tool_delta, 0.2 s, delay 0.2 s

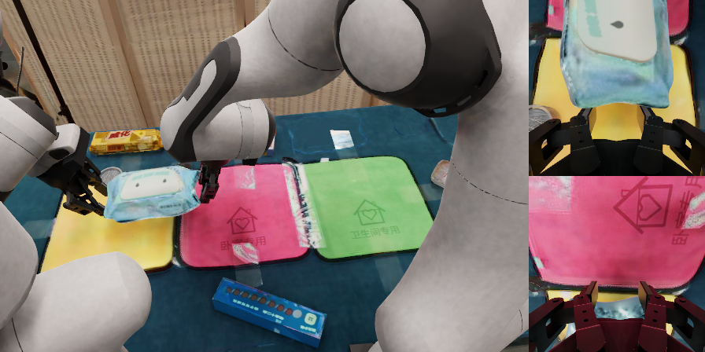R -144 678 568, -28 96 -4, 14 0 -99, 47. L -364 679 537, 41 91 6, 15 0 -99, 47. Camera 771, -1 75 66, 100 2 0

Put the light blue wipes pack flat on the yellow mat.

R440521536500499499501 L452519496499502500499
